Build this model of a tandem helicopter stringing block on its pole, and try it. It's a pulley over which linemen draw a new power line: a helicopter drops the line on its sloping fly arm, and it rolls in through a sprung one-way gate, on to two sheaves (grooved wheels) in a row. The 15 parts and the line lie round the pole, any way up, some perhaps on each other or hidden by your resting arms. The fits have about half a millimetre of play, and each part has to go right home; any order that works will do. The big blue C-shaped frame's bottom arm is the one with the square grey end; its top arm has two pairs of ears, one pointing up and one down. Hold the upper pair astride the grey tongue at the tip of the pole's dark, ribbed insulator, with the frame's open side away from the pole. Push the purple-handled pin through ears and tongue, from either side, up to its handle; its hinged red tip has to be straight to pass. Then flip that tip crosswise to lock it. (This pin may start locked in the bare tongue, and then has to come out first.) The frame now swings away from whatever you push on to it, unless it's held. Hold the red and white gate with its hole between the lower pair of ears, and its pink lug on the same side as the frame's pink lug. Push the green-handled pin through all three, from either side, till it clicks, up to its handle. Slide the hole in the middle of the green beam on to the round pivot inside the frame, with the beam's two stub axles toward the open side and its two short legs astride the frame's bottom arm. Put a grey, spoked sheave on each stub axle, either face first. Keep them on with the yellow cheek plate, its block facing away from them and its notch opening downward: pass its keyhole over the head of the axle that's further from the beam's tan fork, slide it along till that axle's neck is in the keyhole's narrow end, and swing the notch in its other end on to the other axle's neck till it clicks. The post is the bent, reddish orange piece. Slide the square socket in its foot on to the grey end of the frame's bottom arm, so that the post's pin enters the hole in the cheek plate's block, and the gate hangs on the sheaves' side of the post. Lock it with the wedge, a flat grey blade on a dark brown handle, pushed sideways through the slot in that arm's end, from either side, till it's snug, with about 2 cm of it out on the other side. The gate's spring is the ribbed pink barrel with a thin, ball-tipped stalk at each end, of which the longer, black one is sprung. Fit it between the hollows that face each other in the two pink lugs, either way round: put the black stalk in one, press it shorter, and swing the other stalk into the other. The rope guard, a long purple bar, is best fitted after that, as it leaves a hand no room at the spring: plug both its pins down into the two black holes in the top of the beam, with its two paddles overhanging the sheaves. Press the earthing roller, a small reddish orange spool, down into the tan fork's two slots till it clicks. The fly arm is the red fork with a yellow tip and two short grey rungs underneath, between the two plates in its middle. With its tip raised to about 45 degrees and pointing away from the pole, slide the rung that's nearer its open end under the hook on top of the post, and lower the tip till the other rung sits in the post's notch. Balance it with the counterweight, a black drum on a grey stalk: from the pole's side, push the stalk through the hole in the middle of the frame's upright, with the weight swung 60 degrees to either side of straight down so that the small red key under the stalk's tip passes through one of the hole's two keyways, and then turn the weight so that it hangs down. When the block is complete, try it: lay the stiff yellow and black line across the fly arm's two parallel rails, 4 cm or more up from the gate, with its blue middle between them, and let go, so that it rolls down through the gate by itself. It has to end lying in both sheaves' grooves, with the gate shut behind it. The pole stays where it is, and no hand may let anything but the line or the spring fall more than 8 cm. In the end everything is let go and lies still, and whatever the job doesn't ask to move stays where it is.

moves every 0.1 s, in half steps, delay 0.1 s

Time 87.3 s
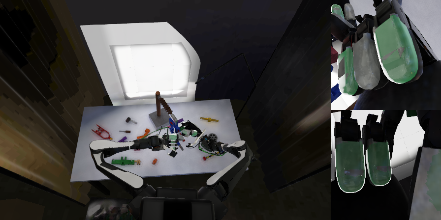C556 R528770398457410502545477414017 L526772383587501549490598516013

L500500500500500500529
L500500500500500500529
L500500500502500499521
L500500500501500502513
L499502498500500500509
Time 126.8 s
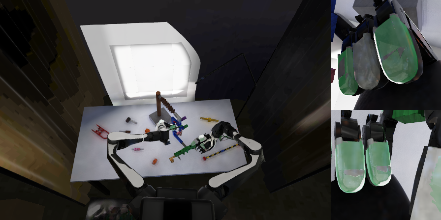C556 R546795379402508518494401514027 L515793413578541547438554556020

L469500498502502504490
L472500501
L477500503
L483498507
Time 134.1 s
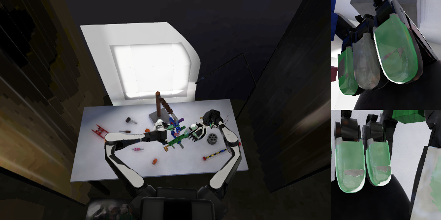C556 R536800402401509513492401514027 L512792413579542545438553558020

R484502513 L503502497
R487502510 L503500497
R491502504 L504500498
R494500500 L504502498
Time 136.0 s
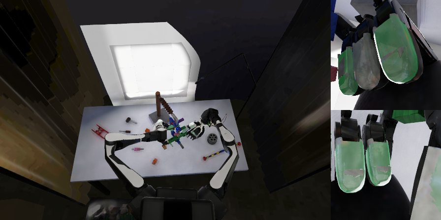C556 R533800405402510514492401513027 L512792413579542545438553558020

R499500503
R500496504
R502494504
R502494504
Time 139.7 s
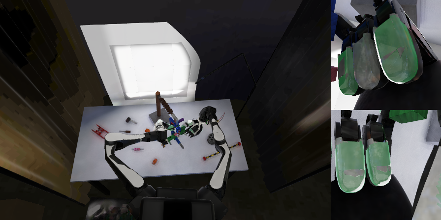C556 R530800410401509515493401513045 L512792412579543545438553558020

hold
hold
hold
R523498488
R546496476
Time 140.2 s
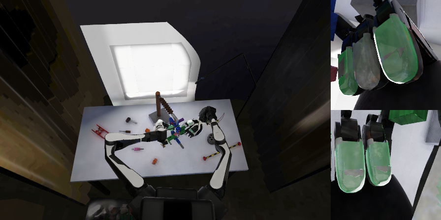C556 R530800410401508514494401513046 L512792412579543545438553558020

R569486473506498493506
R585480480511496485506
R577470492517490480509
R562464502523488477509
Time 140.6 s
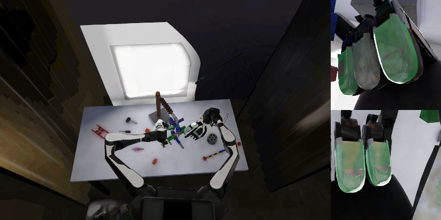C556 R540800404402515509486402510047 L512792412579543545438553558020

R547466504527486476511
R538466502526482478510
R539474494523482477512
R538480493520482476510
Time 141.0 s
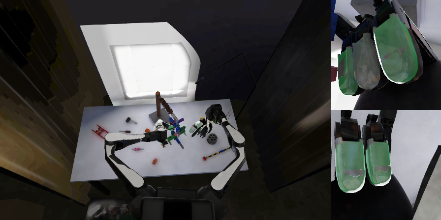C556 R549796403406533501467406492054 L512792412579543545438553558020

R540488487520482474511
R540492487519482473509
R542496482516480471511
R542500480516482471510
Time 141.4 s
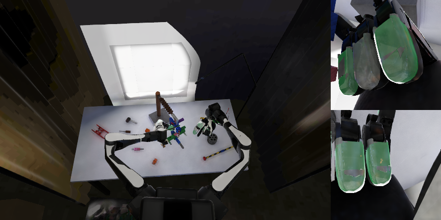C556 R557796402414552495451416475062 L512792412579543545438553558020

R543506478514482470511
R544510475513480469509
R545512477513482469511
R544512475513482469509
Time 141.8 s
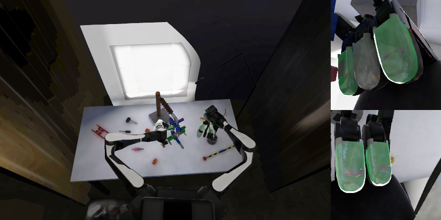C556 R565797399429570491439432459070 L512792412579543545438553558020

R546514474511482469511
R547514472510482467509
R548516471510480467509
R548516469510480467507
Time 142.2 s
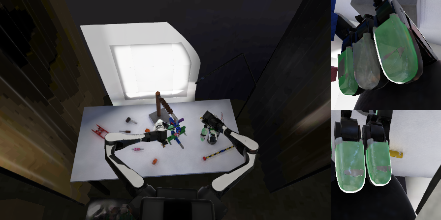C556 R574799396447584491432451445076 L512792412579543545438553558020

R548514469510480467506
R550514468508480466505
R548514469508480466500
R545514468508480468500
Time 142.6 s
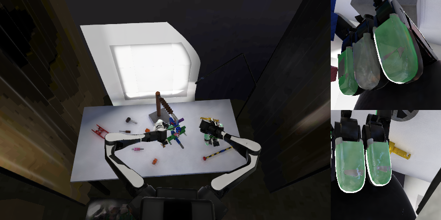C556 R583801392468595494431472433079 L512792412579543545438553558020

R530510474502486480500
R529510475501488482500
R529506481506486482500
R528506479505486481500
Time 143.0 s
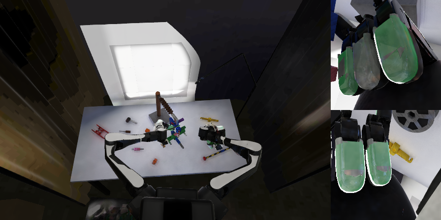C556 R588803389483599496436486425079 L512792412579543545438553558020

R520506481501492487500
R517506484502492488500
R517504489502490490500
R518502486502490490500
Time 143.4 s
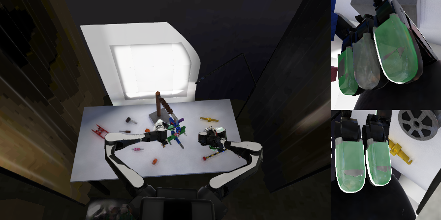C556 R592804387492600498440494420079 L512792412579543545438553558020

R518504486502492490500
R518504486502490488500
R516504487501492491500
R511502489500496496500
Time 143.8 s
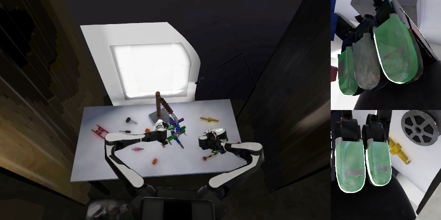C556 R594804386498600500446499416079 L512792412579543545438553558020

R507500495
hold
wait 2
R490504528
R478508555
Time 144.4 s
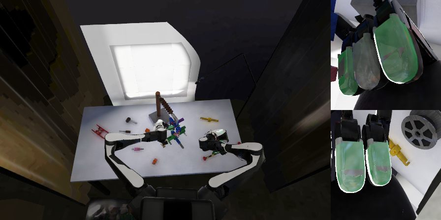C556 R595804385500600500446500416079 L512792412579543545438553558020

R472510562
R461514566500496504500
R459518572500496504500
R464516563
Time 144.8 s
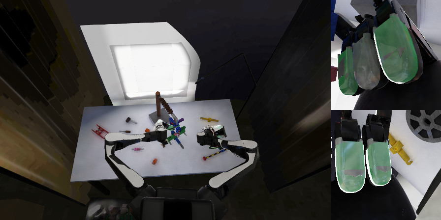C556 R593806395501600499446500416079 L512792412579543545438553558020

R467532546
R475548532
R482538519
R487534505
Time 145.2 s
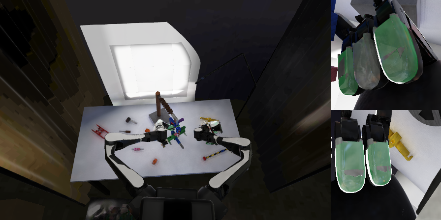C556 R589811404500600501447501415079 L512792412579543545438553558020

R491534499
R495524498497498499491
R497514497497498499491
R498506501500498500495
